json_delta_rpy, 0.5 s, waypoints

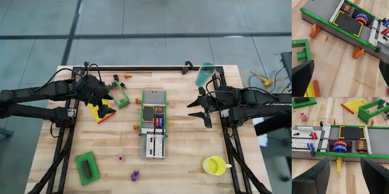R 7 -196 196, -1 85 -53, 100 1 0, 36. L 44 179 183, 2 -69 -73, -90 -33 29, 80. Camera -262 10 937, 42 0 -91, 0 -100 -1

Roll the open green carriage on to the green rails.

{"right": {"position": {"x": 0.1, "y": -0.2, "z": 0.0}, "rotation": {"roll": 0.0, "pitch": 0.0, "yaw": 0.1}, "grip": 0.44}, "left": {"position": {"x": 73.1, "y": -21.7, "z": -36.7}, "rotation": {"roll": 31.0, "pitch": 23.9, "yaw": 43.1}, "grip": 1.00}}
